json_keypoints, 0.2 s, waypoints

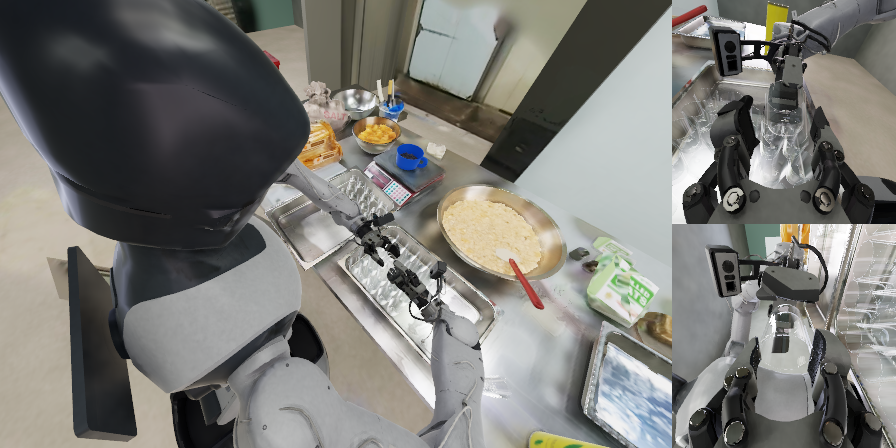R 419 -115 175, 2 100 2, 0 2 -100, 53. L 423 -89 178, -1 -100 0, -98 1 19, 58. Camera 81 -256 843, 34 48 -81, 81 -58 0
{"right": {"points": [416.3, -235.3, 173.0, 419.0, -116.0, 211.6, 418.8, -114.7, 139.0]}, "left": {"points": [425.1, 31.4, 177.7, 385.0, -88.1, 185.5, 461.9, -89.2, 170.6]}}

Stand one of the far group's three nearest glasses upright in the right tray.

{"right": {"points": [417.3, -237.3, 173.5, 420.2, -117.9, 205.1, 420.2, -116.8, 146.4]}, "left": {"points": [424.9, 31.6, 177.5, 383.0, -87.8, 185.6, 463.3, -89.0, 170.0]}}
